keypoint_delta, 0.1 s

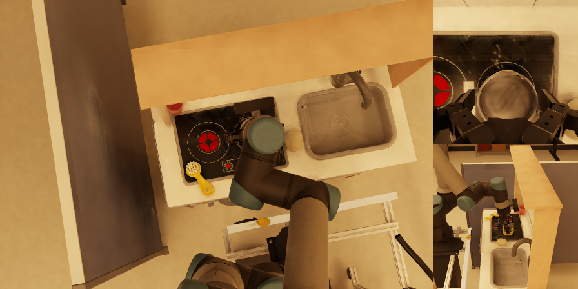R 92 1311 211, -3 99 17, 98 0 18, 85. Camera 1415, 0 99 14, 100 0 0

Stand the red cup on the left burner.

R500494499496501500505501501
